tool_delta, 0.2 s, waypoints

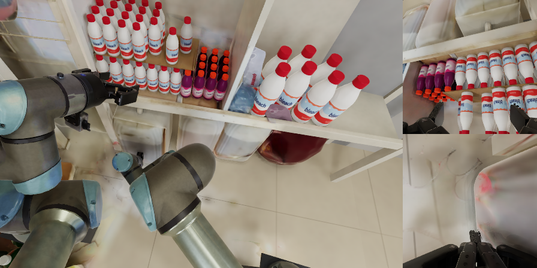R -157 1124 417, 9 94 34, 20 -35 91, 0. L -143 488 411, 37 57 73, -90 3 44, 88. Camera 1201, 12 87 48, 99 -14 0

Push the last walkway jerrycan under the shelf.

R501518503500501499501 L500501500500500500500
